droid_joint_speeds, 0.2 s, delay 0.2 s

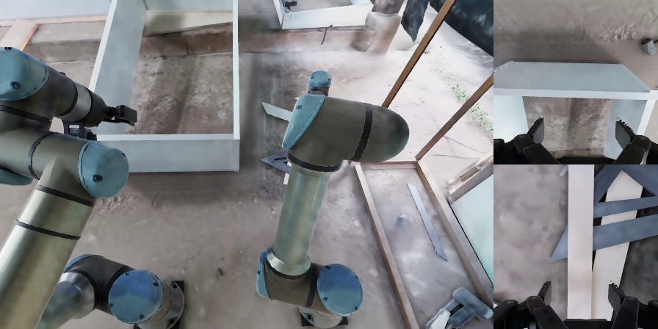R joints 74 -59 96 -129 -91 -11, 644 -300 25, 0 -1 -100, 8 100 -1, 73. L joints 71 -127 112 -105 -81 -16, 377 306 428, 50 0 -86, 0 100 0, 88. Camera -105 -18 936, 56 -2 -83, -3 -100 0

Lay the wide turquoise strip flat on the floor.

[0.00, 0.00, 0.00, 0.01, 0.00, 0.00, 0.17, 0.00, 0.00, 0.00, 0.00, 0.00, 0.00, 0.00]
